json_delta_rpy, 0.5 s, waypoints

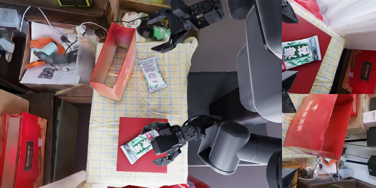R 272 -228 167, 82 11 -57, 13 -99 0, 108. L 263 184 122, 60 24 -76, 39 -92 2, 97. Camera 285 179 965, 0 -22 -97, -100 -2 0

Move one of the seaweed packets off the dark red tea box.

{"left": {"position": {"x": 3.3, "y": -21.8, "z": -13.5}, "rotation": {"roll": -1.2, "pitch": 5.1, "yaw": 12.3}, "grip": 0.88}}
